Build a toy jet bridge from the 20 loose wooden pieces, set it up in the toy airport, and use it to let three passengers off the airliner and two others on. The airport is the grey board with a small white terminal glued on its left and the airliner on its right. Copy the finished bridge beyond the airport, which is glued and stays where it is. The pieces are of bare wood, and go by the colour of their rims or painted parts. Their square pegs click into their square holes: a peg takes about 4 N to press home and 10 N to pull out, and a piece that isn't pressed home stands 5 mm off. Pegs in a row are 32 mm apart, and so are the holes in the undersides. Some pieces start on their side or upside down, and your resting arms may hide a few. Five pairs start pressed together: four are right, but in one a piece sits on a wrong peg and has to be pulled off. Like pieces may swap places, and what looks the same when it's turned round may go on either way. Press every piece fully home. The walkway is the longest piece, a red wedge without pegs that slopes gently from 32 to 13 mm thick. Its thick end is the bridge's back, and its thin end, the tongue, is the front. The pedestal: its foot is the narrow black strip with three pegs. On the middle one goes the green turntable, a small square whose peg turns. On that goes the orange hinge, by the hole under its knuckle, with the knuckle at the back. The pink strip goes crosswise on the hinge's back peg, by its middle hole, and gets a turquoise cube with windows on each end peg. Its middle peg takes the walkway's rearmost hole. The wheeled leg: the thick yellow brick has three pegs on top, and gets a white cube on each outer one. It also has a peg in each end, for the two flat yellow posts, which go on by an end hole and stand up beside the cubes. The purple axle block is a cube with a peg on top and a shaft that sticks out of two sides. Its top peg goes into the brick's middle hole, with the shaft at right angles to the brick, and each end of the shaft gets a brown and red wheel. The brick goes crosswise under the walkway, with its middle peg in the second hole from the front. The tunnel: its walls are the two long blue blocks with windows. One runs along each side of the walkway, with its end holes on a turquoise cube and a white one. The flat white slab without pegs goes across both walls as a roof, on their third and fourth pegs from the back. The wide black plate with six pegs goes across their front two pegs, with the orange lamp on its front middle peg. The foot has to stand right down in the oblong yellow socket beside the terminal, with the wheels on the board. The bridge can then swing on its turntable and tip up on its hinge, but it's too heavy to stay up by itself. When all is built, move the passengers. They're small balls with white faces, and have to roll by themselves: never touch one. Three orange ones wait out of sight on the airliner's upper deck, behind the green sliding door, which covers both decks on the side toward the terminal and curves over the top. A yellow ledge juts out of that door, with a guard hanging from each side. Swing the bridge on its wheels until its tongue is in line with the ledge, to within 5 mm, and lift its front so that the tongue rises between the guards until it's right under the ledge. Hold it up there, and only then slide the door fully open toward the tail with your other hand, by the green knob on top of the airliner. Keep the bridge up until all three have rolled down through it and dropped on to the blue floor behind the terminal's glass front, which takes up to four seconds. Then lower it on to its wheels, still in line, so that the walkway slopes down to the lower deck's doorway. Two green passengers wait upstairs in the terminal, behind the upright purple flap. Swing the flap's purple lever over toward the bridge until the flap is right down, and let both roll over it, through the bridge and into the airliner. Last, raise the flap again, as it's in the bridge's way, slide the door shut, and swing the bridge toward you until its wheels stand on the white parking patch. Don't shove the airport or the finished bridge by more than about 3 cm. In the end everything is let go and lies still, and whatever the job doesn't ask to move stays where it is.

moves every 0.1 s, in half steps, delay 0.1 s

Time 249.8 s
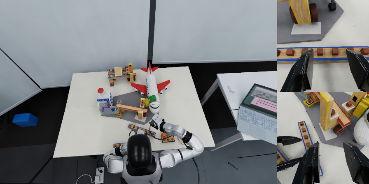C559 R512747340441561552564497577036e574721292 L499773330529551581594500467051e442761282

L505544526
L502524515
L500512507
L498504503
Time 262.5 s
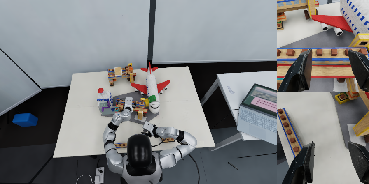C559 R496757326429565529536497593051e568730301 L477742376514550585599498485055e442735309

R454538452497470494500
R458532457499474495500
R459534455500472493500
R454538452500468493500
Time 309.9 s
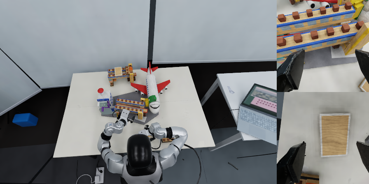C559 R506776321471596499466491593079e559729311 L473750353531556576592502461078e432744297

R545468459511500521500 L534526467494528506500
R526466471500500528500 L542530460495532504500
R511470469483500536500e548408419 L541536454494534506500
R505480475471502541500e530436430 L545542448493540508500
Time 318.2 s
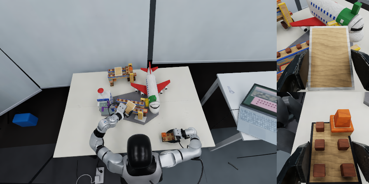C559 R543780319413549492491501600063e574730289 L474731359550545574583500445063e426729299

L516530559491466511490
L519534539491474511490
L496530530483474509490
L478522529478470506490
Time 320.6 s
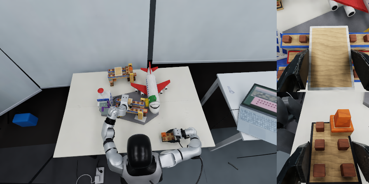C559 R543780319413549492491500600063e573730290 L468747375511572569599500484063e441726312

L499494502
hold
hold
hold
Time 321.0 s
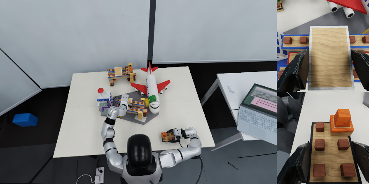C559 R543780319413549492491500600063e573730290 L468746375511571569599500484063e441726312

hold
L498502499
L497502501
L497504501
L500508500
L498508499
L498512499
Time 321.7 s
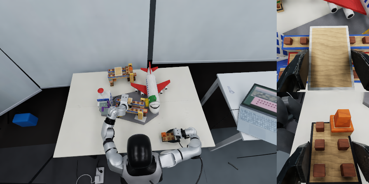C559 R543780319413549492491500600063e573730290 L468746375512571570599499484063e441726312

L500510500
L498508499
L499508497
L499508497
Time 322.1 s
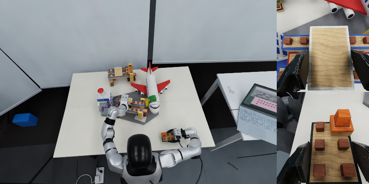C559 R543780319413549492491500600063e573730290 L468746375512570570599499484063e441726311

L499506497
L498506499
L498506499
L500504500
hold
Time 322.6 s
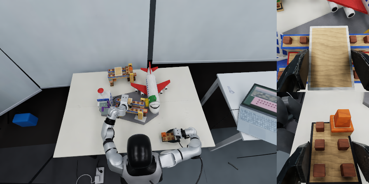C559 R543780319413549492491500600063e573730290 L468747375512571570599499484063e441727311

hold
hold
L500502500497500501490
L500504500
L501504498
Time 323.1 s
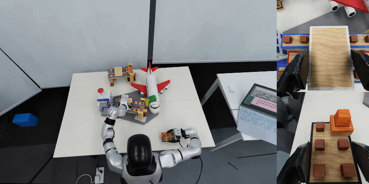C559 R543780319413549492491500600063e573730290 L468748375511571569599500485063e441727311

L503502499
L505504499
L503506499
L503506499
L504508498
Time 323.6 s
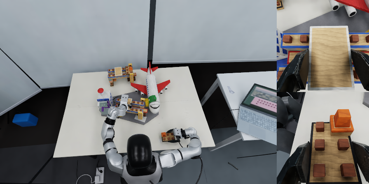C559 R543780319413549492491500600063e573730290 L468748375511572569599500485063e441727311

L504508498
L504508498
L501506498
hold
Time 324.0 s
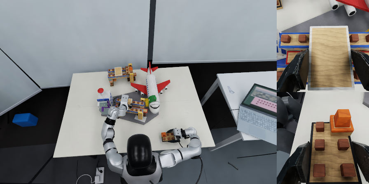C559 R543780319413549492491500600063e573730290 L468748375511572569599499484063e441727311

hold
L499518495496500502490
L495536488491502504490
L495544485487502506490
L493554480484504507490
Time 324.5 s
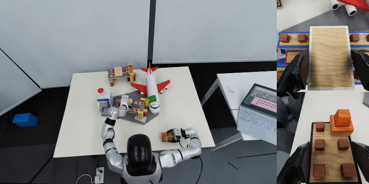C559 R543780319413549492491500600063e573730290 L468749375511571569599499485063e441728311

L492560479482504508490
L493556480482502508490
L491562476479502508490
L490566473479502508490
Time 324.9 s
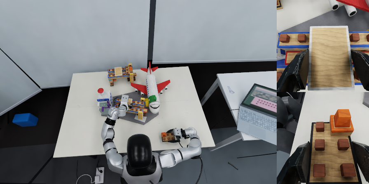C559 R543780319413549492491500600063e573730290 L468749376511571569599499485063e441728311

L491570472476504509490
L491576469476504509490
L489580468475504511490
L490580466473504510490
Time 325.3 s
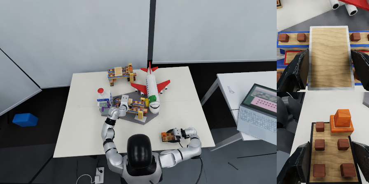C559 R543780319413549492491500600063e573730290 L468751376511572569599499485063e441728311

L489574468475504511490
L489572468476504509490
L489572468476504509490
L489572468476504509490
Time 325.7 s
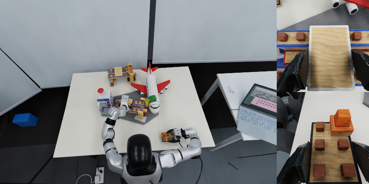C559 R543780319413549492491500600063e573730290 L468751376511572568599499485063e441728311

L489572468476504509490
L489572468476504509490
L489572468476504509490
L490572466476504509490
L496530486491502504490
L501486505504500498490
L502492504503500499517
L500498500500500500517
L500498500501498498513
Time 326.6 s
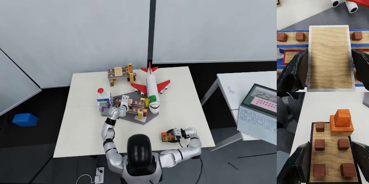C559 R543780319413549492491500600063e573730290 L468751375511573568599500484071e441728311

hold
hold
L503496502
hold
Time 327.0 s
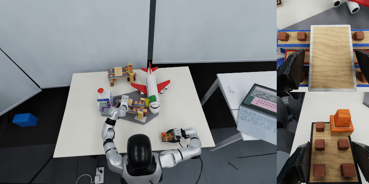C559 R543780319413549492491500600063e573729291 L468751375510572568599500485078e441728311

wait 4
R471492506500498500490 L500484493
R443484510 L496468486
R421480507497494501490 L498456480
R443490499496494500490 L498466485
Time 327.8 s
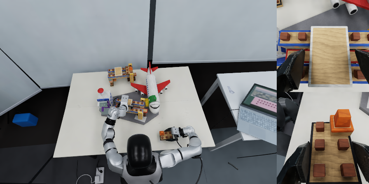C559 R538777322413549493491499600063e574727291 L468748374510572568599499485078e441727311

R441494502496494500490 L498472487500510500500
R433494507 L498476487503518499500
R418490509498496499490 L496472486504522498500
R442494503 L496482491503514499500
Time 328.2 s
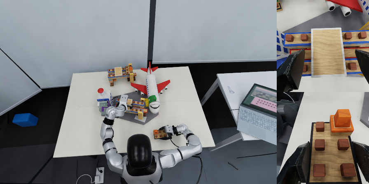C559 R526776323413549491489500599063e573724293 L468743372516572568598498479078e440725311

R442498503498496499490 L497488494504516500500
R430498508500494500490 L500494496505522499500
R412496511500492500490 L496496495507526500500
R439498505 L496504495503518502500
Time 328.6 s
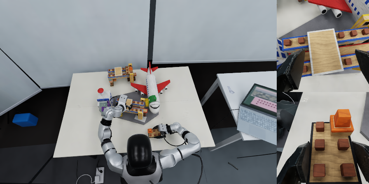C559 R516775325414550489488500599063e572725297 L468740371526569568594496467078e436723310

R440504504 L496506486502518501469e472484481
R432506509500496500490 L501504479503522499469e466484475
R412504511501492503490 L497504473503526499480
R440502507 L512502479502522497500
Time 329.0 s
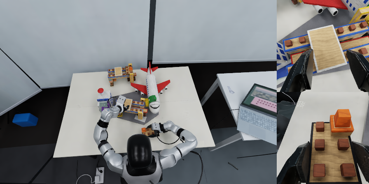C559 R504776327414550487486501599063e568728301 L467740368535567565590496456050e431721306

R444508509 L501504475503518499500
R436512513503498499490 L502502466504520498500
R416514516503494499490 L499500455505524499500
R443510513e464530521 L502496469505518499500
